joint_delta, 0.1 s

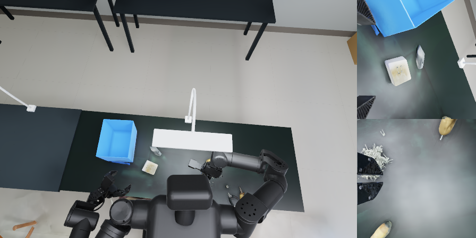R joints -62 -49 90 -126 -100 75 -39, 222 -134 75, -2 7 -100, 94 -33 -5, 13. L joints 90 25 48 -144 26 11 -35, 158 333 190, 56 -41 -72, -58 -81 0, 108. Camera 51 36 1382, 38 1 -92, 7 -100 2

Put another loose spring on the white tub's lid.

R516435517476567503529501
